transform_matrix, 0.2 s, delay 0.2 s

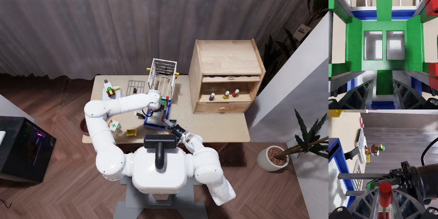R 359 -19 144, 61 79 1, -1 0 100, 15. L 446 34 121, 25 -5 -97, -19 -98 0, 22. Camera -173 -10 1274, 48 -1 -88, 1 -100 1
right matrix: -0.793 -0.014 0.609 0.359 0.609 0.004 0.793 -0.019 -0.013 1.000 0.006 0.144; gripper: 0.015
left matrix: 0.949 -0.187 0.254 0.446 -0.180 -0.982 -0.052 0.034 0.259 0.004 -0.966 0.121; gripper: 0.022

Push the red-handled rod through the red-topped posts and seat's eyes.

right matrix: -0.793 -0.013 0.610 0.370 0.610 0.002 0.793 -0.020 -0.011 1.000 0.006 0.144; gripper: 0.000
left matrix: 0.949 -0.187 0.254 0.445 -0.180 -0.982 -0.052 0.034 0.259 0.004 -0.966 0.121; gripper: 0.000
